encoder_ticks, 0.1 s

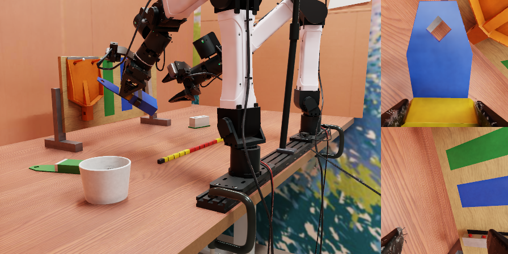R joints 34 89 48 13 13 -60, 400 -39 163, 84 28 -46, 53 -24 82, 71. L joints -21 93 74 -37 -20 -60, 415 158 182, 62 14 -77, 60 -72 35, 52. Camera -320 965 277, 53 -83 -19, -84 -54 0
2436,3057,2589,2199,2200,1371,71,1812,3106,2891,1631,1816,1365,52

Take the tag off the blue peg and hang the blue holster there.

2461,3089,2613,2323,2367,1209,72,1827,3055,2852,1678,1799,1408,10
